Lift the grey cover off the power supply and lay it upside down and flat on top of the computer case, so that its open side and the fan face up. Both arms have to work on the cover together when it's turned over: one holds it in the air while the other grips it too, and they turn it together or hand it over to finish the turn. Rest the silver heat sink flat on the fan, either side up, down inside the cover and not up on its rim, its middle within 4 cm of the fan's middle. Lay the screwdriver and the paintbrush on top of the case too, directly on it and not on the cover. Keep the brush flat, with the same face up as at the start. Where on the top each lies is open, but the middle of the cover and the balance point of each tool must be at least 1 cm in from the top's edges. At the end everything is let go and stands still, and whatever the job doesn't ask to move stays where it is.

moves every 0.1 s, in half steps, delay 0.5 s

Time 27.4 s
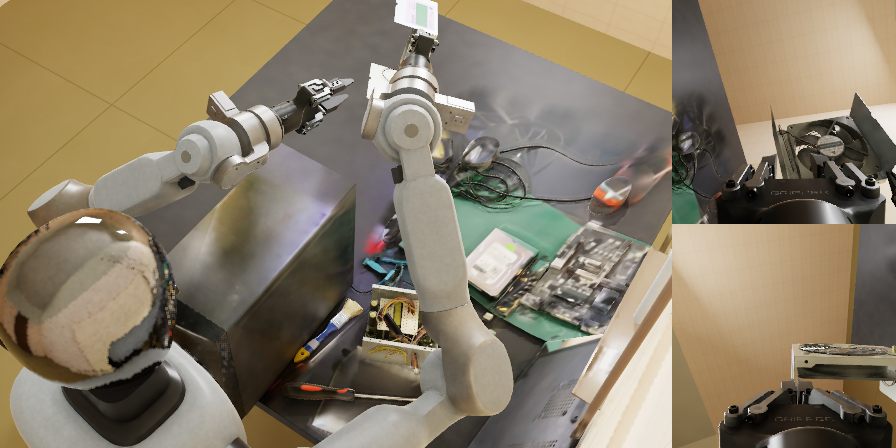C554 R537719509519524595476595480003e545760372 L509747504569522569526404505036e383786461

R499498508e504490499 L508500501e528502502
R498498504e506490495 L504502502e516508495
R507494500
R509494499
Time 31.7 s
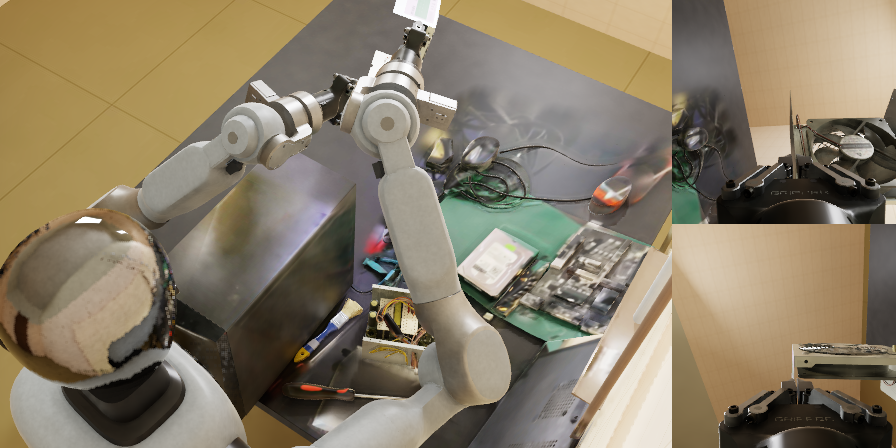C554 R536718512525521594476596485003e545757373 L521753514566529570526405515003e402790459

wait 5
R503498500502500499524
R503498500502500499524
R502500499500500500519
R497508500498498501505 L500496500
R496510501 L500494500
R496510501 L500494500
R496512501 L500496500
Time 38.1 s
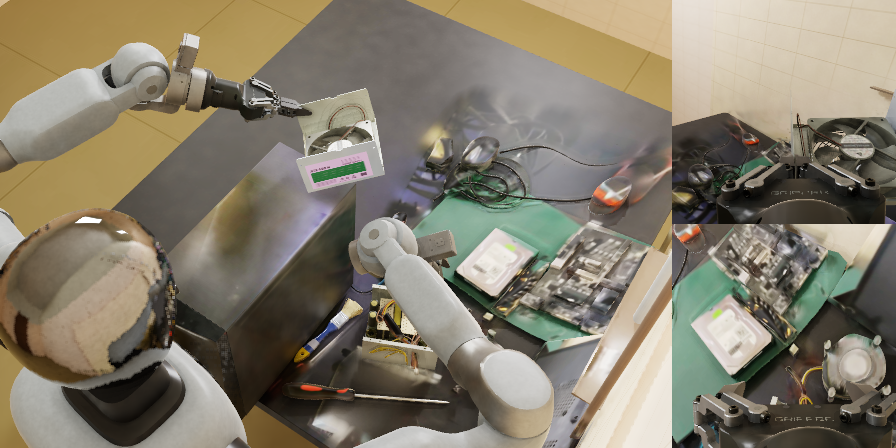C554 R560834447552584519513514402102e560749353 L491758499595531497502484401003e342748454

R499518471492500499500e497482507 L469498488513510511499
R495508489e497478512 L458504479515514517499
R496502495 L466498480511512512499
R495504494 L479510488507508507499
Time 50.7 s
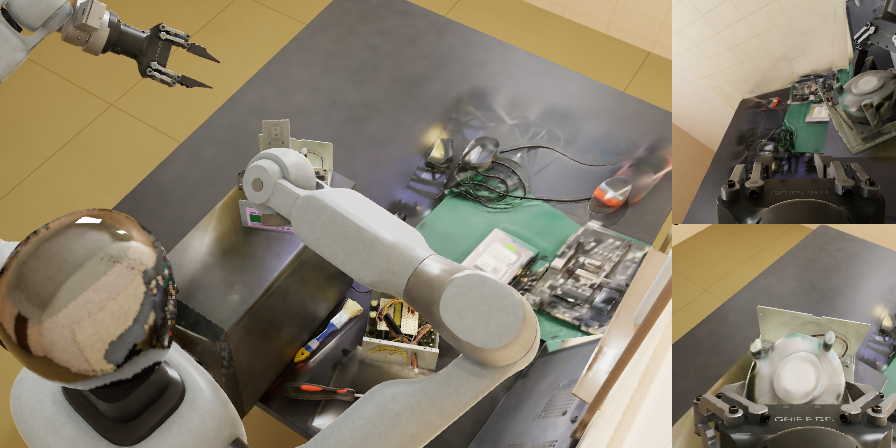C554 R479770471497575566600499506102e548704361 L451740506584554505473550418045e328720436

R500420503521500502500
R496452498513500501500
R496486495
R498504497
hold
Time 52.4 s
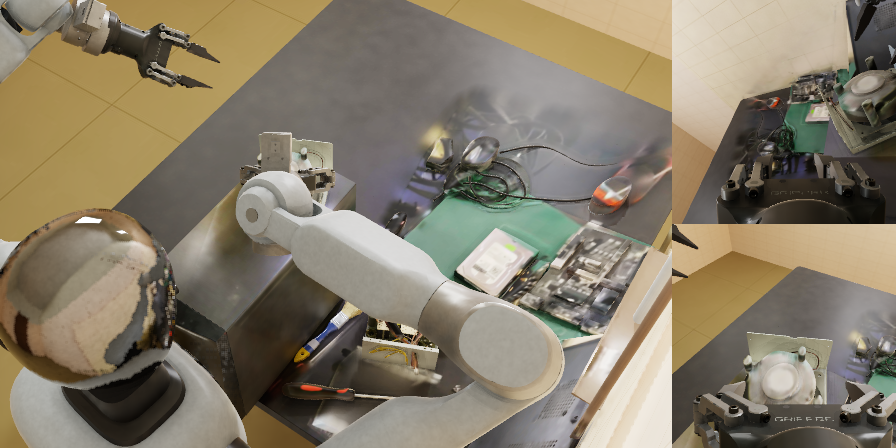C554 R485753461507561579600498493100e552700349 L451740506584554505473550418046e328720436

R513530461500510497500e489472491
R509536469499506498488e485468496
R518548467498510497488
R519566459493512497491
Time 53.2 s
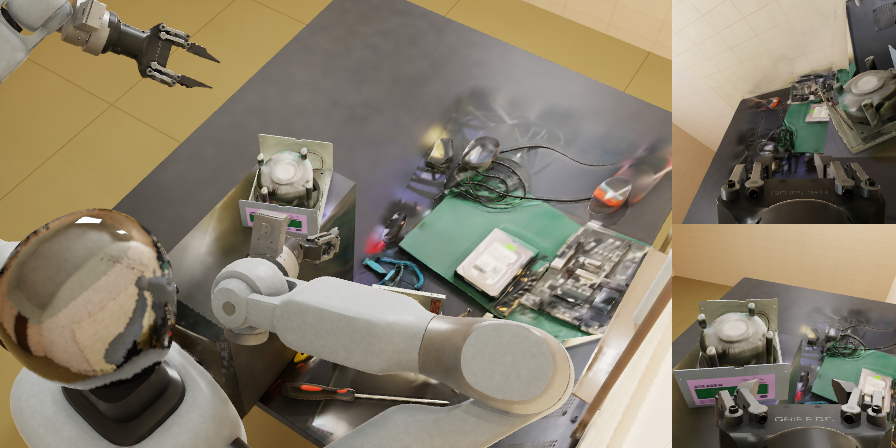C554 R494765440528555579595494470070e552697345 L451740506584554505473550418046e328720436

R507548485494502502500
R503554488492502506490
R504564492493502507490e501512514
R507578490490504510493e501518519
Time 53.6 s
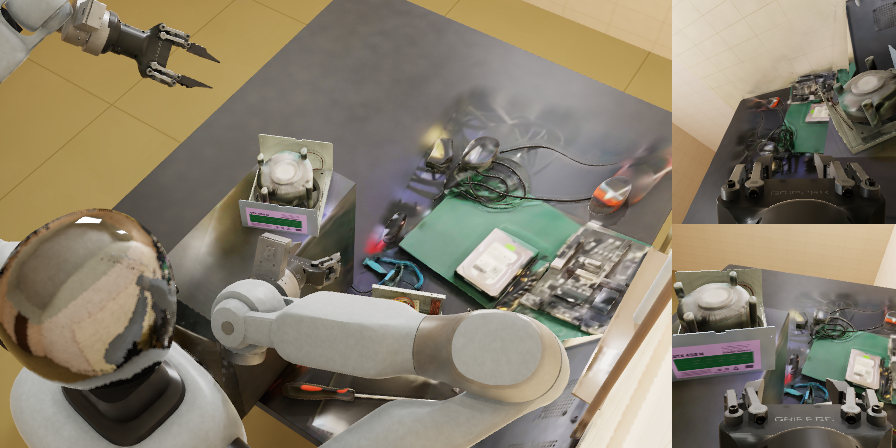C554 R496775435531559575594494465059e551696347 L451740506584554505473550418046e328720436

R505550494494502505500
R502550496493502507491
R499566498494502512491
R502580496492502513493
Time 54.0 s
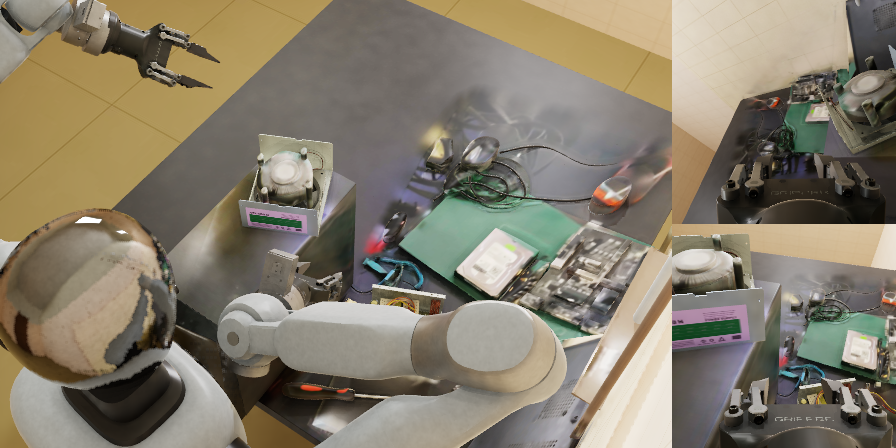C554 R497787433530563572593497464050e551698350 L451740506584554505473550418046e328720436

R504554495493502507500
R503550498494504509484
R500562503495502514484
R502580499492504516489
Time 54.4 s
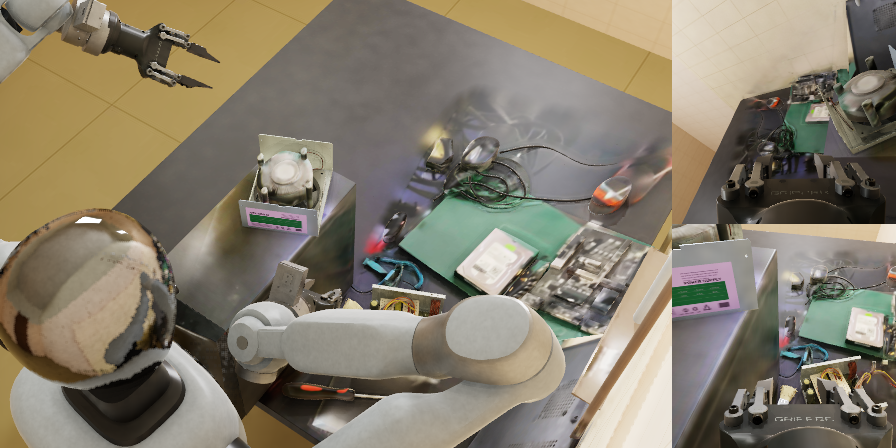C554 R497798432527568569593501463041e552702353 L451740506584554505473550418046e328720436

R503552498493504510500
R500550500494504509500e519558496
R495562504495502514500e523572491
R494580499491504519500
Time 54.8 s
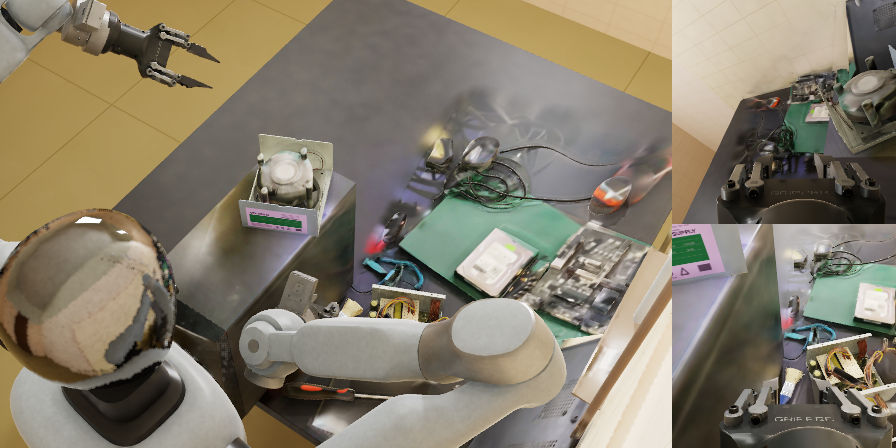C554 R497810432522572566592506462027e554710354 L451740506584554505473550418046e328720436

R500550500495504511500
R500552500495506511500
R491564501496506515500
R496574498495506516500e512572486
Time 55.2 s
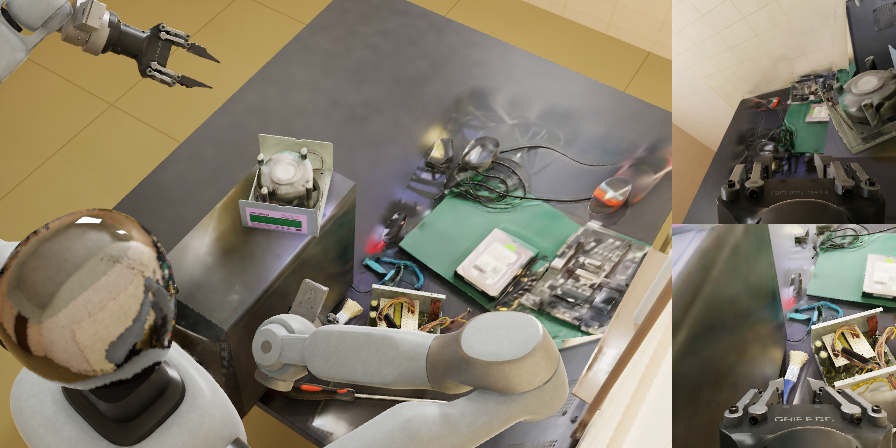C554 R496821432517576562591513460024e557720354 L451740506584554505473550418046e328720436

R499552498495504511500e509554486
R497542500497506510500
R494536502499506508500
R496536498499504508500
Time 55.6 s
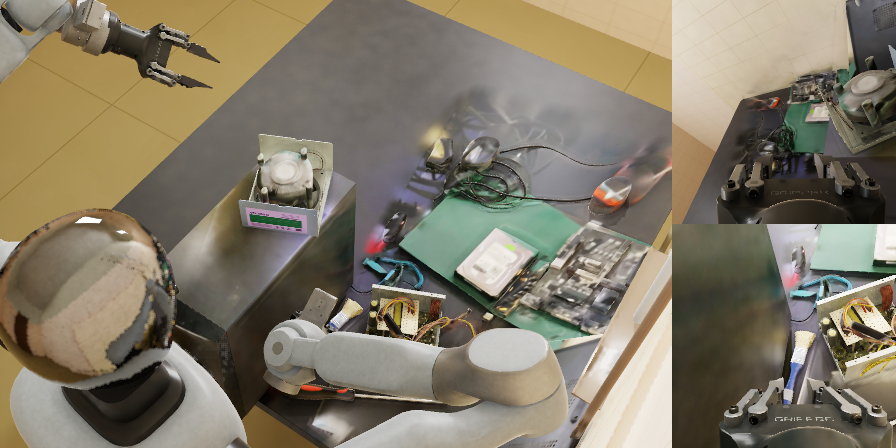C554 R494833433511580560588521457024e560730353 L451740506584554505473550418046e328720436

R496532498497502507500
R500526497496504505500
R499522498498504504500e503526490
R497518500501502504500e503526490
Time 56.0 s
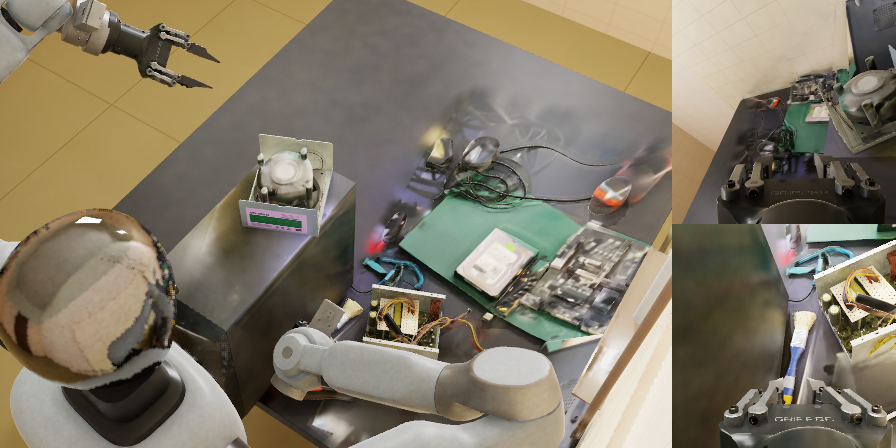C554 R493842433507581558585526454024e561739352 L451740506584554505473550418046e328720436

R497518500
R499516498498502504500
R498518497
R500512500
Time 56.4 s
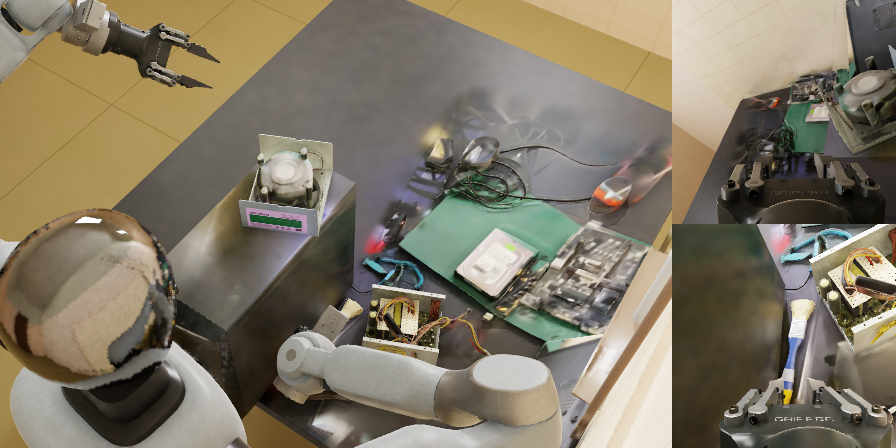C554 R493847433505582557583529452024e561744351 L451740506584554505473550418046e328720436

R500506500
hold
hold
hold
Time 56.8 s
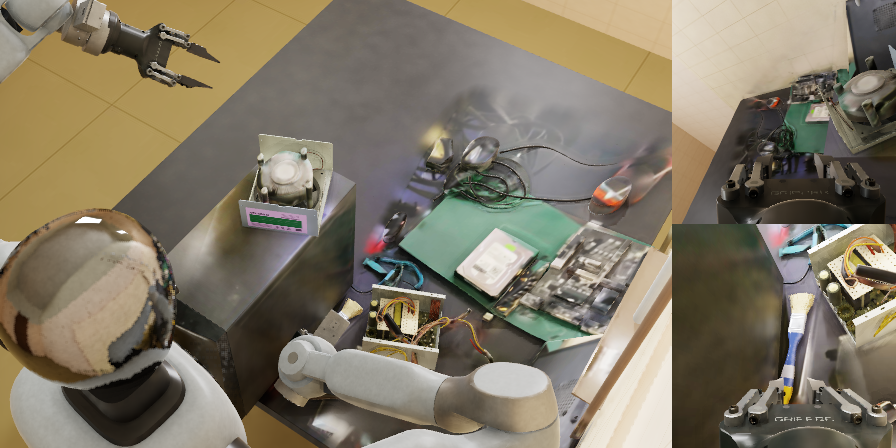C554 R492850432503583556581530451024e561747350 L451740506584554505473550418046e328720436

R505520521505502504500
R515538544510504503500
R520540538508506501500
R512538533506504501500
R509542536
R509540533503500500500
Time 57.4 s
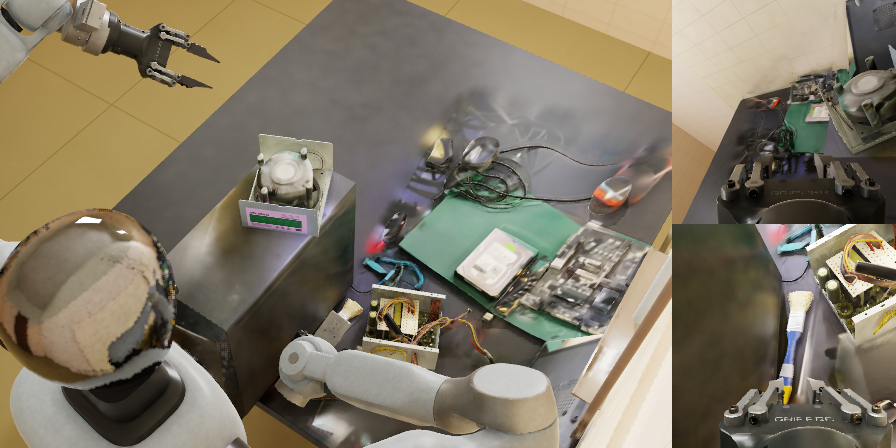C554 R492851434502582558581533451024e561749351 L451740506584554505473550418046e328720436

R507534527e490536503
R503528518e491534501
R500520517
R500516517
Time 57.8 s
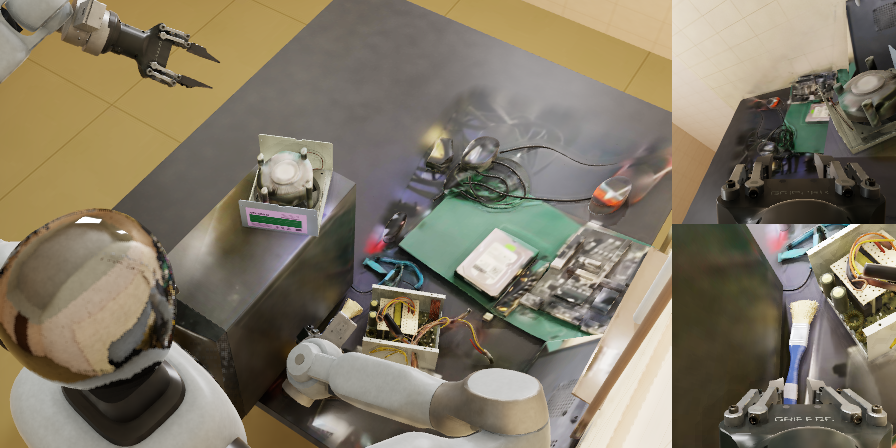C554 R494859442503579561579536451024e559755352 L451740506584554505473550418046e328720436

R501514514
R505508506497502492500
R510504500493502487500
R508500497492498486500e490502517
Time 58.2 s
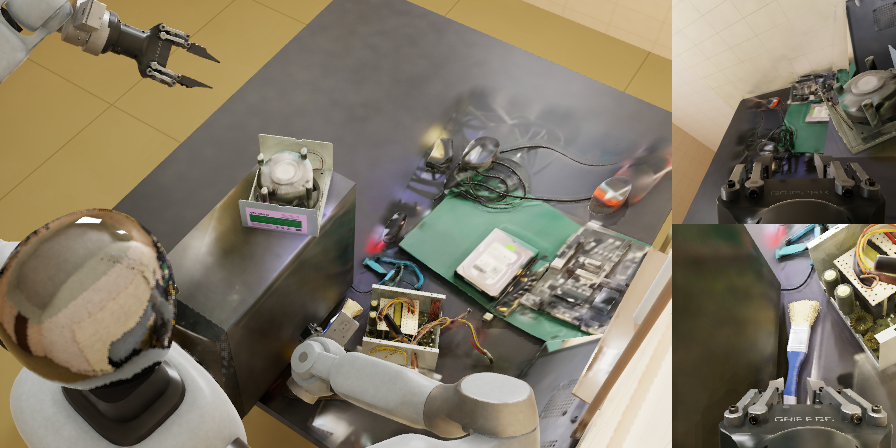C554 R495865446503578562579536451024e557760353 L451740506584554505473550418046e328720436

R514502495491498484500e492504513
R511502495491500487500
R511504495489500488500
R509504496493500493500
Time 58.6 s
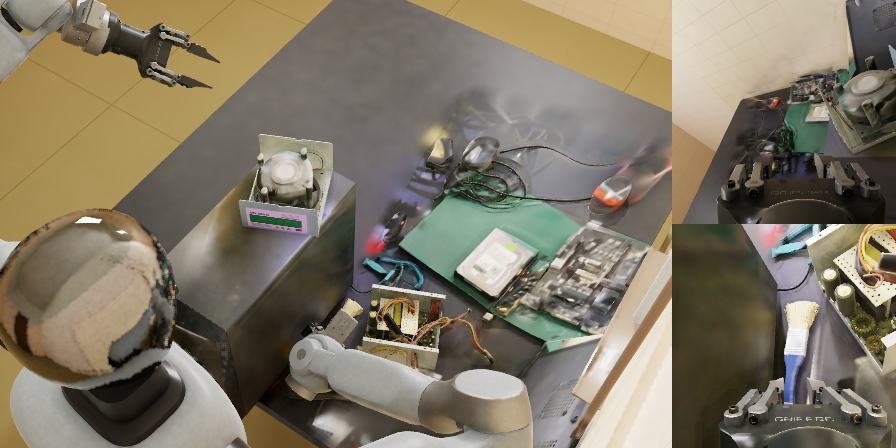C554 R496867447507580560580531449024e556761356 L451740506584554505473550418046e328720436

R506504495
R506504495
R505504496
R505504496
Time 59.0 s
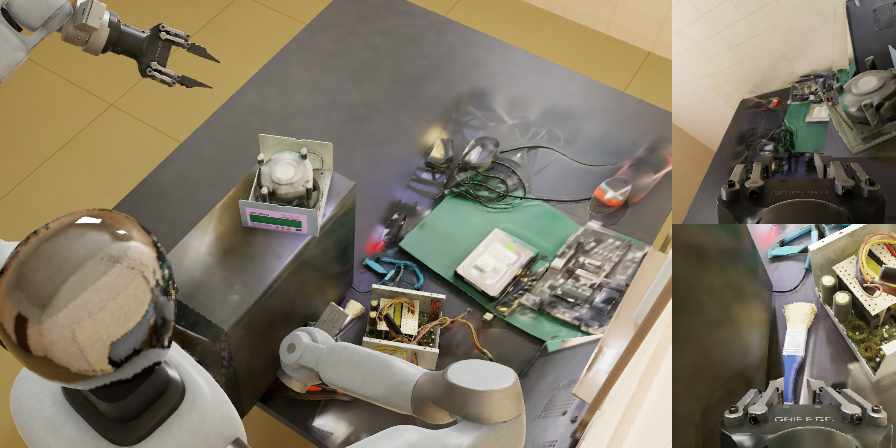C554 R498867447514582555583520449024e554761359 L451740506584554505473550418046e328720436

R505504496
R505504496
R505504496
R505504496
R505504496
R505504496
R502504496
R502504496
R502504496499502498477
R502504496499502498477
R502504496499500498486
R500504497500500500489
R500504497500500500489
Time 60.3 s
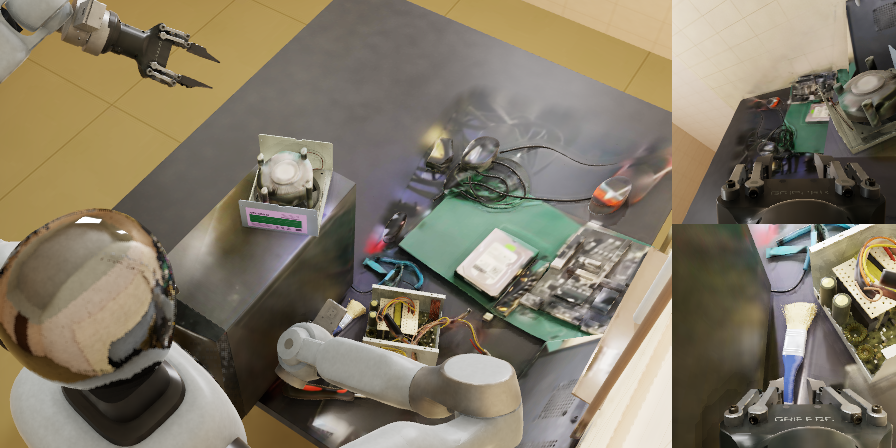C554 R499867447515582555584519449024e553760360 L451740506584554505473550418046e328720436

R500504497500500500489
R500488493
R500472490
R497448490
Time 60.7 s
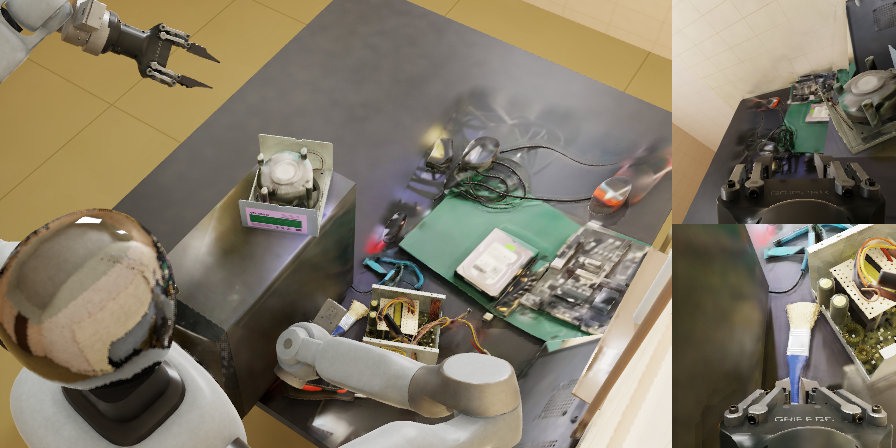C554 R499867446516582554583518448013e554760360 L451740506584554505473550418046e328720436

R497432492503502500490e518488474
R499412488506506501490e521488468
R497402482508510501490
R495432494507506503490
R491470504
R496492505
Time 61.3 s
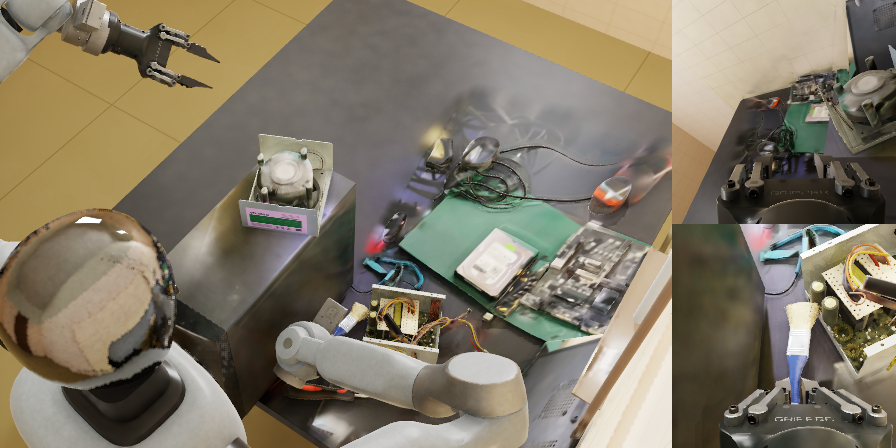C554 R500860443518583553583516447013e555757358 L451740506584554505473550418046e328720436

R496492505
R496492505
R496492505
R499494506
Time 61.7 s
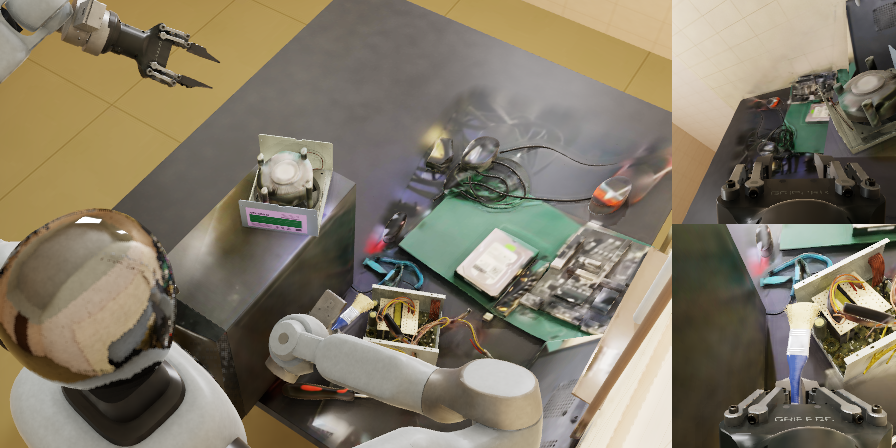C554 R501848440520582554580518443013e558754355 L451740506584554505473550418046e328720436

R501496504
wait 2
R507450500504496492490
R514404499509494486490
R517376503512488479490
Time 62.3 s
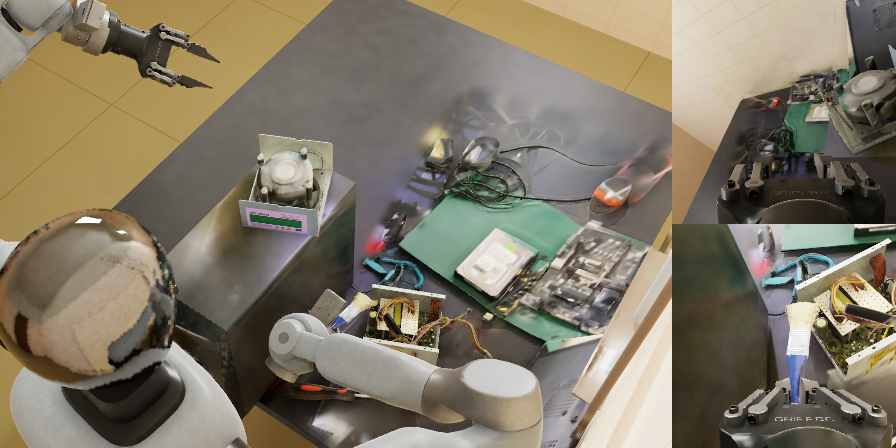C554 R500848441519582554580519444013e558753355 L451740506584554505473550418046e328720436

R519380499511486475490
R518380501512484469490e501426502
R517382503510484466490e494422505
R512384506509484464490
R508386511507482465490
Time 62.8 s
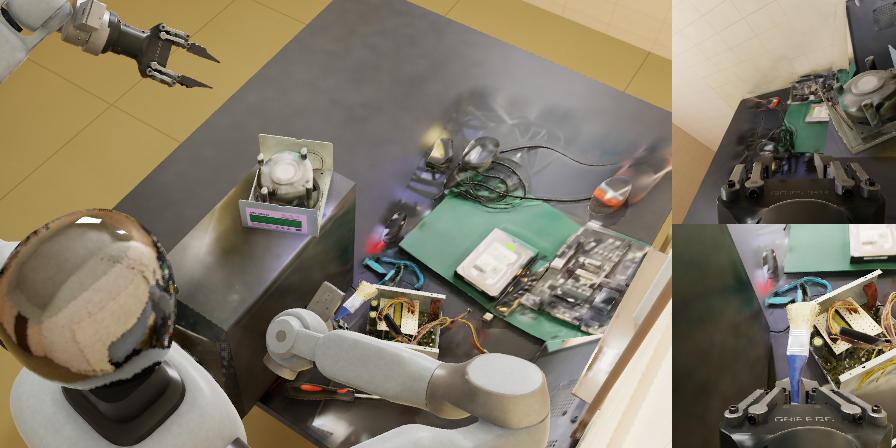C554 R503833441524577559584514447013e559745354 L451740506584554505473550418046e328720436

R505392514504480465490
R505392516503482463490e466390505
R499394518500480463490e458382503
R496394522500478463490
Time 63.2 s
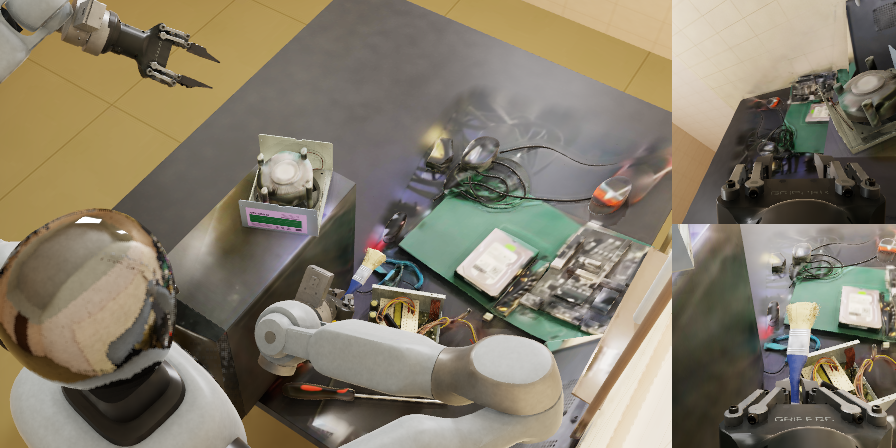C554 R508809441535566567590496457013e559729354 L451740506584554505473550418046e328720436

R493398525498478467490
R486400528496478468490e460408475
R479400532496474471490e459410468
R476402535496472471490
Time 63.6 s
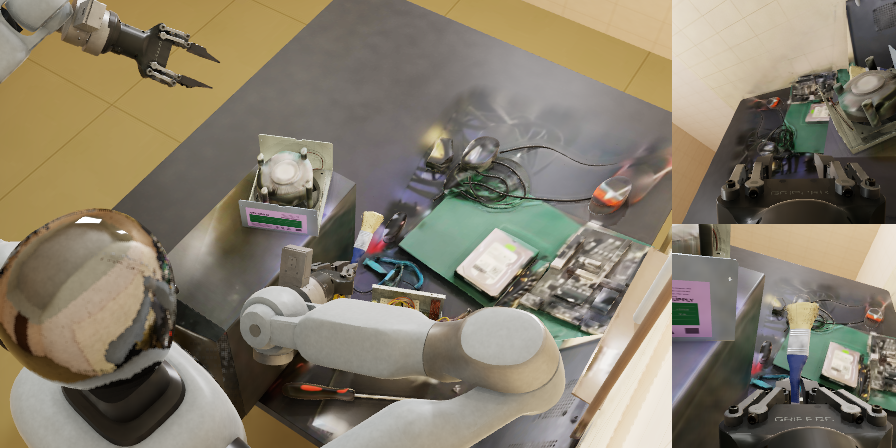C554 R509788444541555573591473469013e554710354 L451740506584554505473550418046e328720436

R473410534496470478490
R464416536495466484490
R460426534496466491490
R456436532495466496490
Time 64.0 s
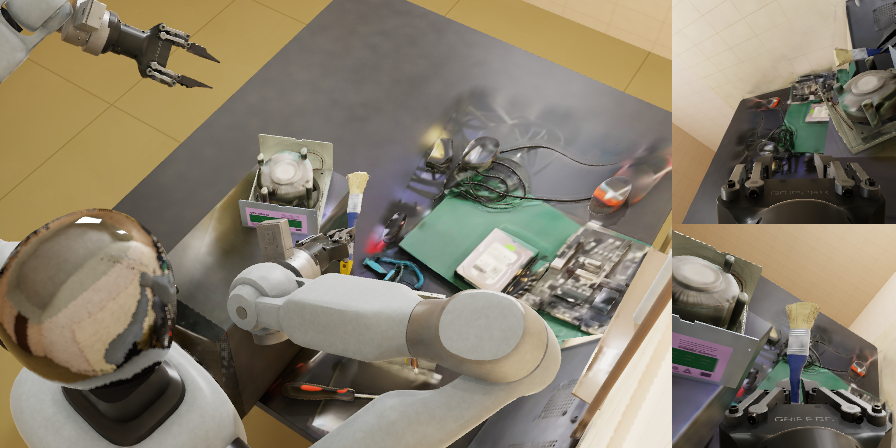C554 R506769449539549578587452487013e548693349 L451740506584554505473550418046e328720436

R454454526492466503490e495478456
R455462523490466507490e492476459
R461472518489468508490
R462482515487470512490
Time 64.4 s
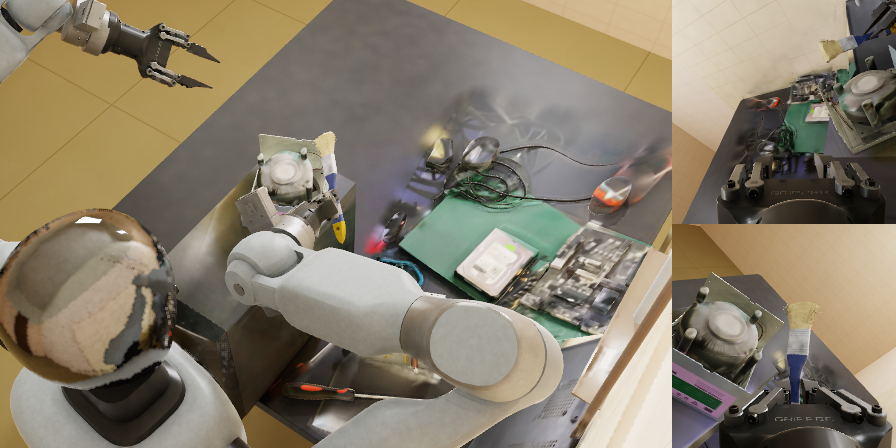C554 R498753456524548584580441510013e545684340 L451740506584554505473550418046e328720436

R457492509485472516490e497494492
R455498506483472517490e486484498
R461506501481474514490
R460514497477476516490
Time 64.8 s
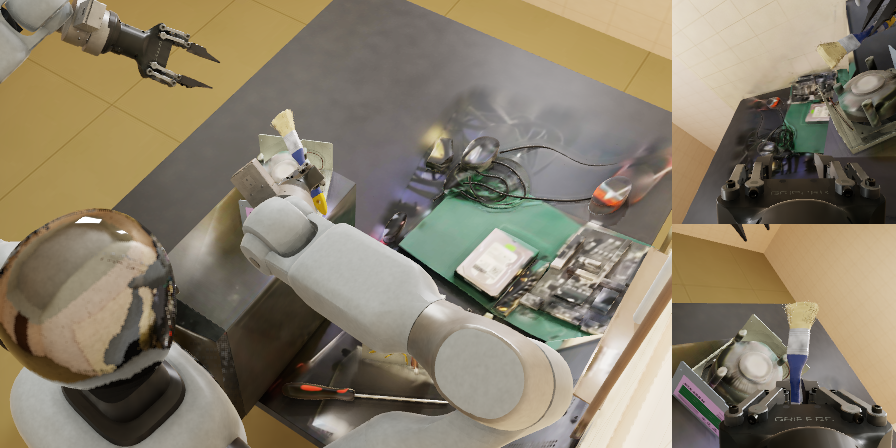C554 R486746460500555583576446536013e545682334 L451740506584554505473550418046e328720436

R460522489475478516490e480488524
R458526486472480516490e471478528
R463532480469482512490
R465538476469484512490
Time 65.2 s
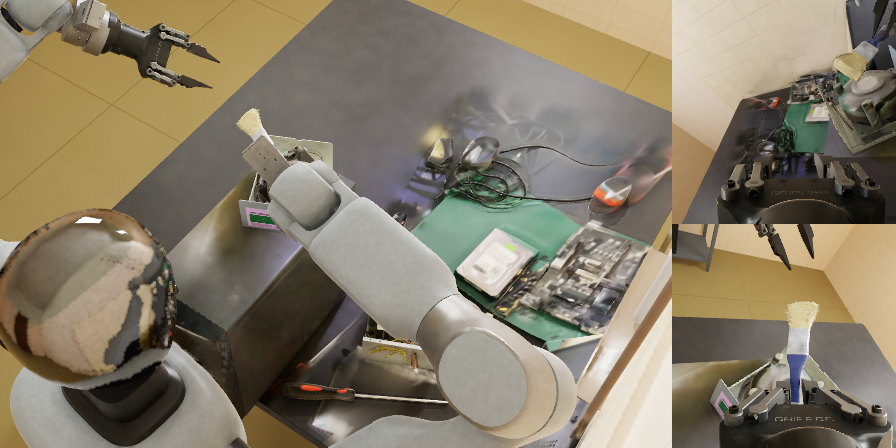C554 R476746460475564573571461559013e545681333 L451740506584554505473550418046e328720436

R469546468468488511490e471486536
R471552460467490509490e463478534
R486538473478494504490
R490540473481498501490
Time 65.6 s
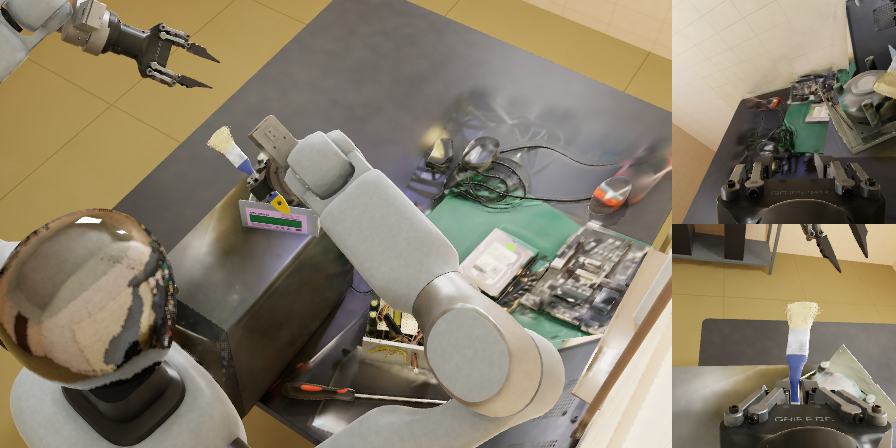C554 R466751455457573553563483576013e542680338 L451740506584554505473550418046e328720436

R486550461477498502490e472484520
R484554457475496503490e464480521
R494556467482498499490
R497558472486502501490
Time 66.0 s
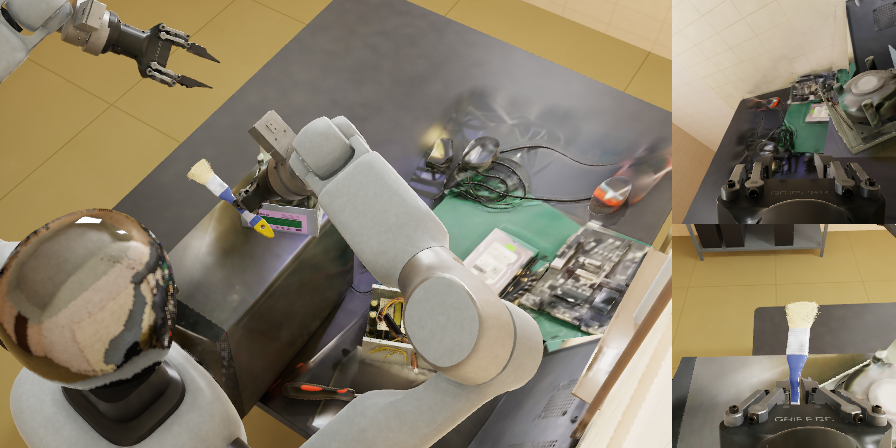C554 R460759448448579534557503582013e537678345 L451740506584554505473550418046e328720436

R495554479491502501490
R499548488e492502516
R499534496e488496514
R503530498
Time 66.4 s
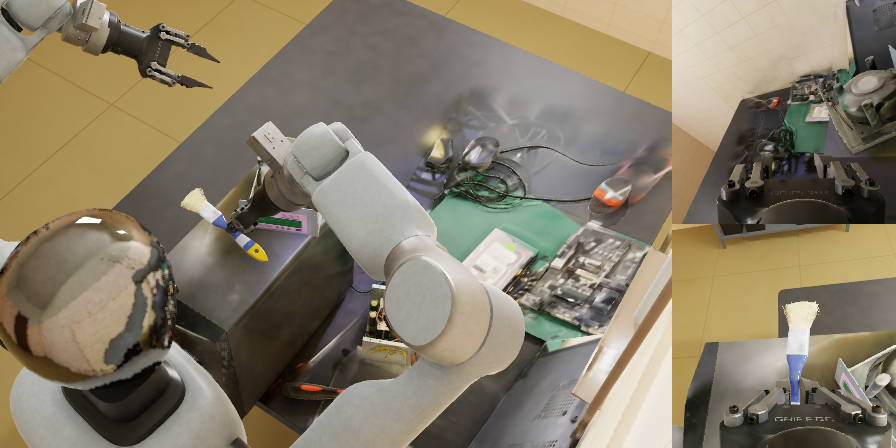C554 R458768441446582522556515582012e533676348 L451740506584554505473550418046e328720436

R500522500
R499522498
R500514497497500500515
R500508497497500500515
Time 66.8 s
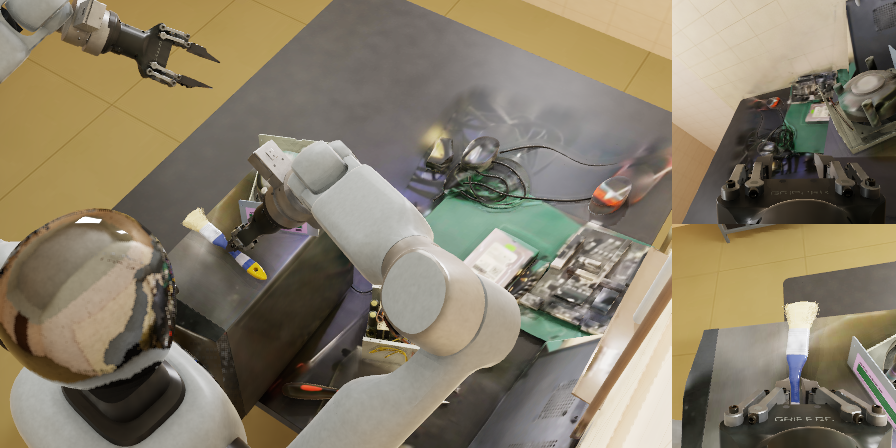C554 R457776438446582519556518581012e533677350 L451740506584554505473550418046e328720436

R499504498499500498513
R502506499
R500504497
R499504498
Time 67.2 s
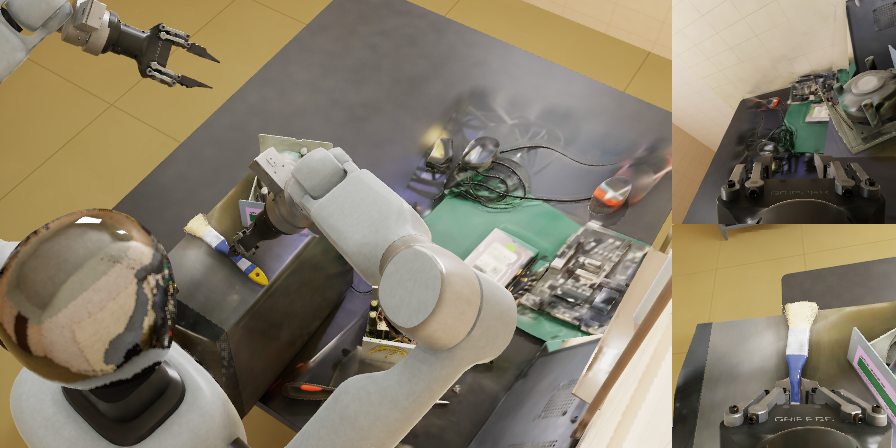C554 R457779438446582519556519581013e532677352 L451740506584554505473550418046e328720436

hold
R500486500
R500468500
R500446503
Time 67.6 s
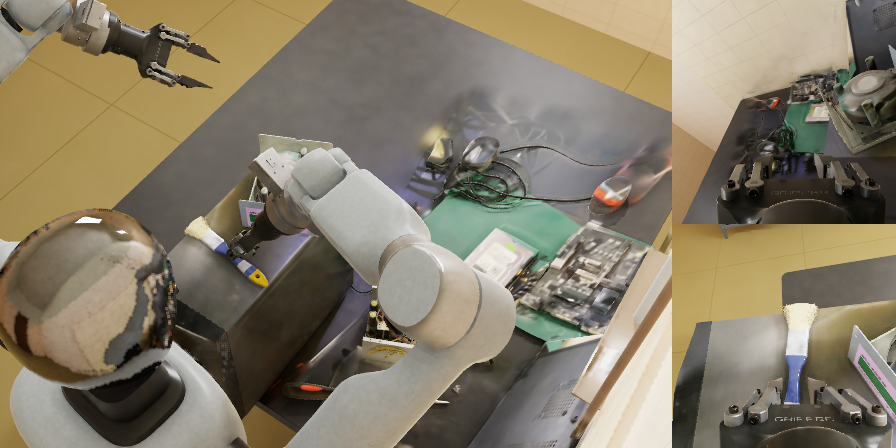C554 R457779438446582519556518581026e532677352 L451740506584554505473550418046e328720436

R502434503
R501456504
R501484504
hold
hold
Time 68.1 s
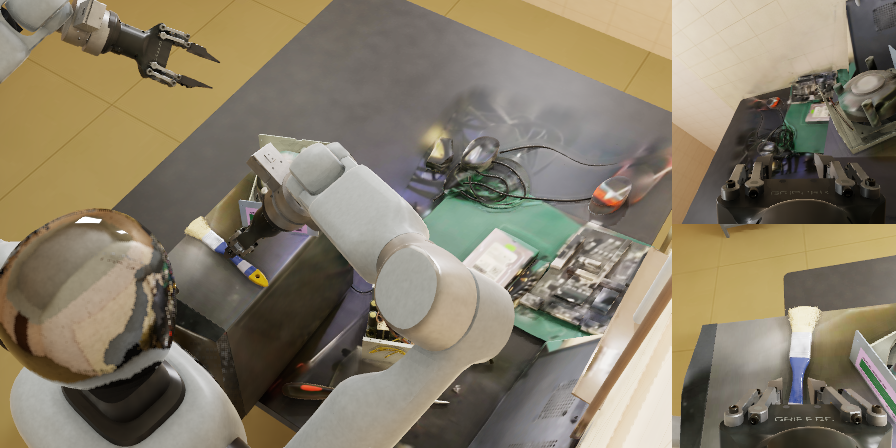C554 R457774438447583518556519580026e531675350 L451740506584554505473550418046e328720436

R525498484502494499500
R551492468503490498500
R561490468503492498500
R556506469503490498512
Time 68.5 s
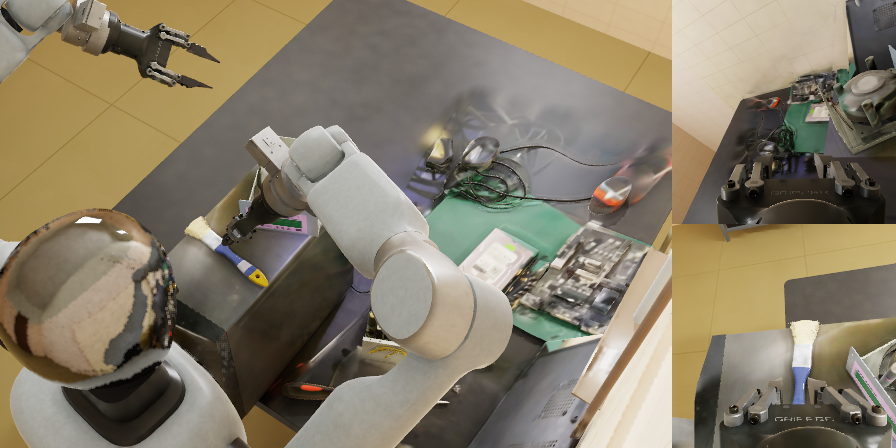C554 R457768438447582519556518581026e531673346 L451740506584554505473550418046e328720436

R557524466504488495512e510498473
R557530466503488493508e510498476
R554538468500488490500
R550546471502488489500
R545550470500488490500
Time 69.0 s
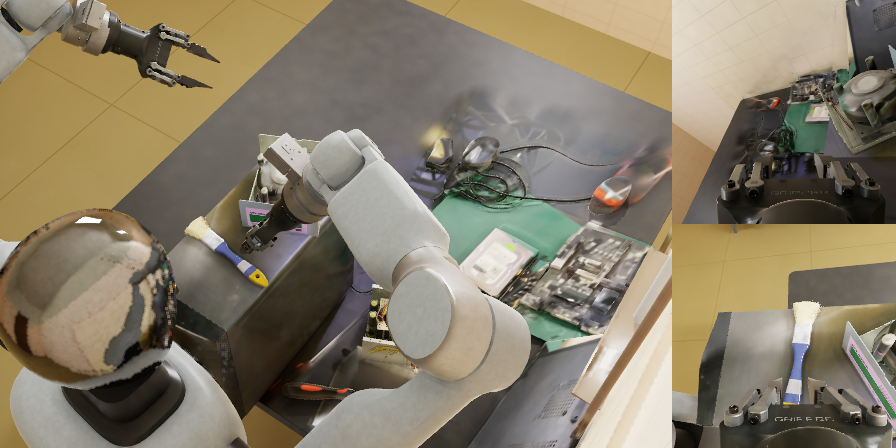C554 R467767432447583517550515585030e534674341 L451740506584554505473550418046e328720436

R539554472500490490500
R537560476499490488500
R534562475499490488500e522522506
R529566479499492488511e525528511
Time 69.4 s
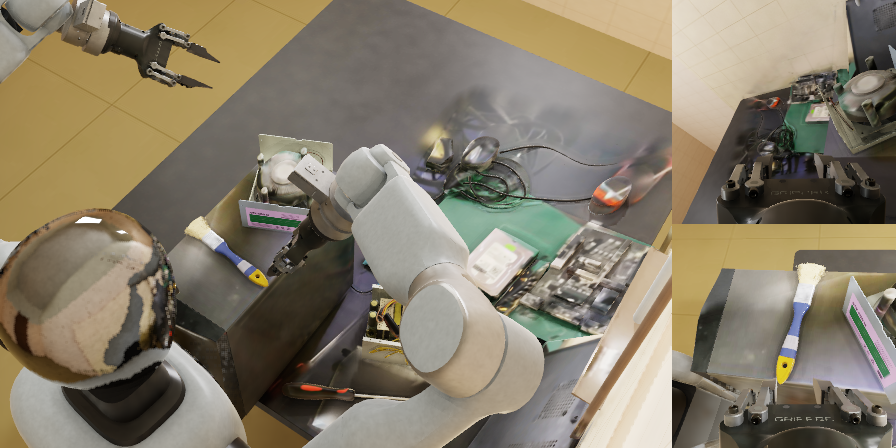C554 R479775426452586514542510590038e536674337 L451740506584554505473550418046e328720436

R523566481499492491511
R522566479497492490508
R521570482499492488500
R519572481497490490500e519532526
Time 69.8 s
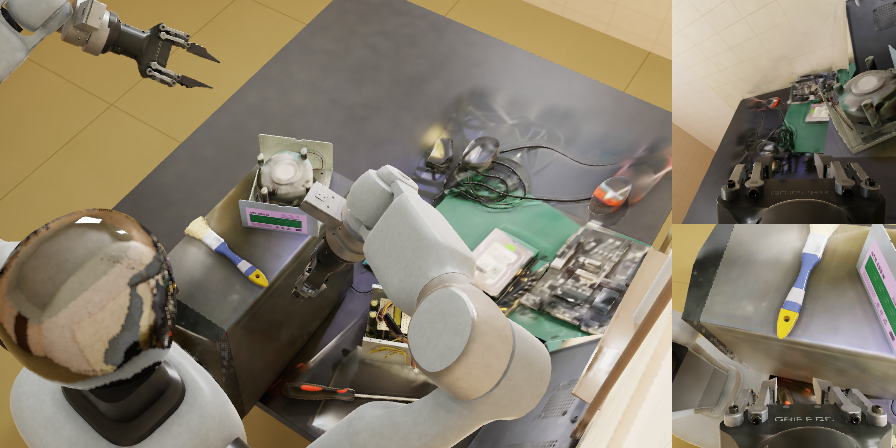C554 R487786421459591511536505593038e539676337 L451740506584554505473550418046e328720436

R517572483496492491500e524538527
R513570488499494491500
R513570488499494491500
R514572485496492491500
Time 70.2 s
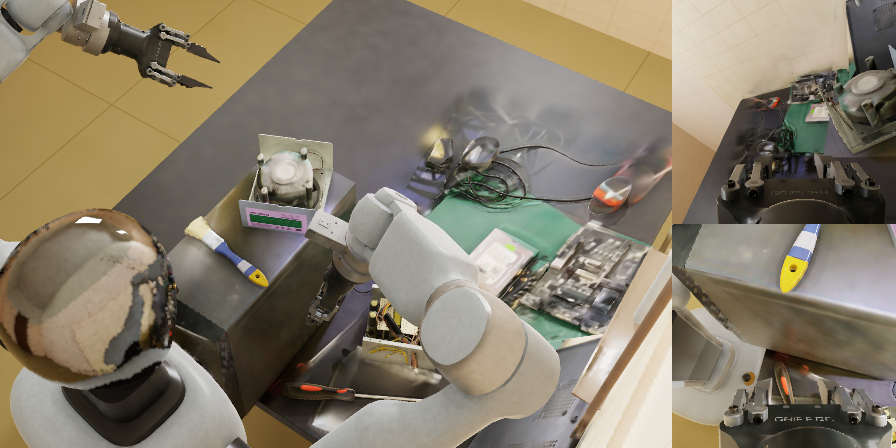C554 R492799419466593509531502595048e542681340 L451740506584554505473550418046e328720436

R514574485497492492500e520546530
R515574489497494492500e524552527
R509566491496496495500
R504542495
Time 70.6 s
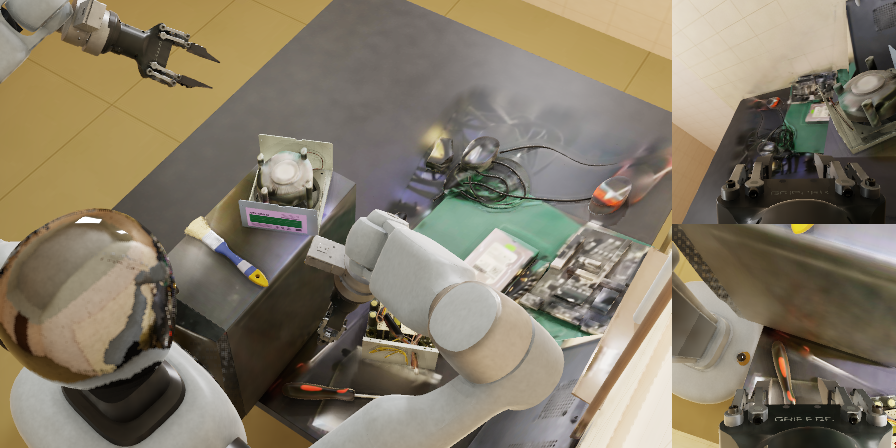C554 R496813416472596507526501596048e545687345 L451740506584554505473550418046e328720436

R505536494500496497500
R508536497
R504536492498498497500e514532512
R504530495e514532509
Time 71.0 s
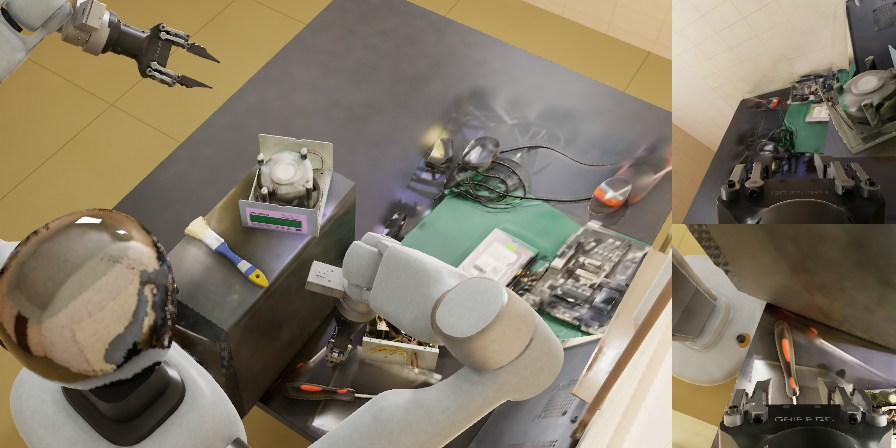C554 R499826415478597504522501598048e548694351 L451740506584554505473550418046e328720436

R497522500
R503518500500498500500
R504516499
R503518498
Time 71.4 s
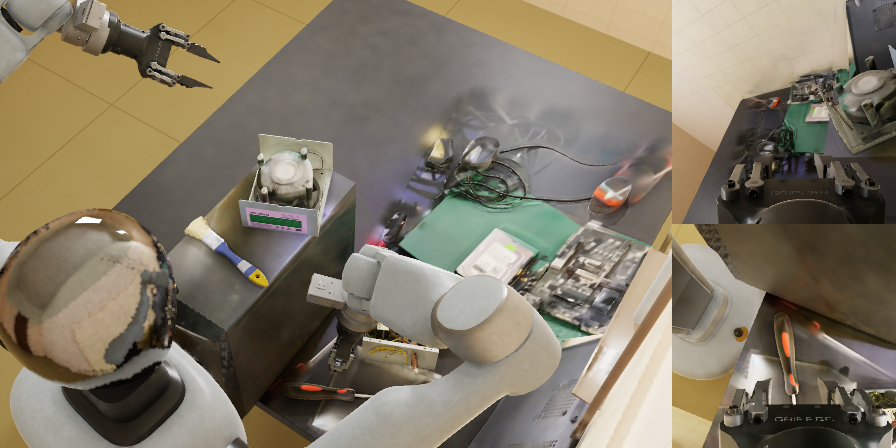C554 R501833414480598504520500598048e549698354 L451740506584554505473550418046e328720436

R502518499
R502518499499498498500
R500512497
R500506497e506512498
